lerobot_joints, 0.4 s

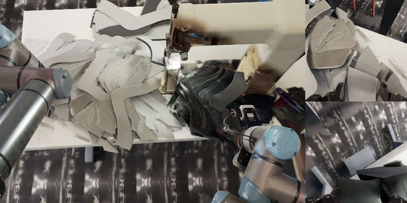R joints 63 -115 160 -147 -76 5, 315 -240 57, 30 13 -95, 46 85 26, 71. L joints 85 -80 116 -120 -103 -29, 471 332 98, -11 -22 -97, -43 89 -15, 66. Camera 77 29 1011, 37 -2 -93, -4 -100 0
{"right_j1.pos": 62.9, "right_j2.pos": -114.8, "right_j3.pos": 159.7, "right_j4.pos": -147.1, "right_j5.pos": -75.5, "right_j6.pos": 5.1, "right_grip.pos": 81, "left_j1.pos": 84.5, "left_j2.pos": -80.0, "left_j3.pos": 116.1, "left_j4.pos": -120.5, "left_j5.pos": -103.2, "left_j6.pos": -28.9, "left_grip.pos": 76}

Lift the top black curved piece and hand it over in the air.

{"right_j1.pos": 64.7, "right_j2.pos": -123.1, "right_j3.pos": 157.2, "right_j4.pos": -135.7, "right_j5.pos": -75.0, "right_j6.pos": 2.8, "right_grip.pos": 64, "left_j1.pos": 83.7, "left_j2.pos": -82.0, "left_j3.pos": 114.7, "left_j4.pos": -116.9, "left_j5.pos": -102.9, "left_j6.pos": -29.9, "left_grip.pos": 75}
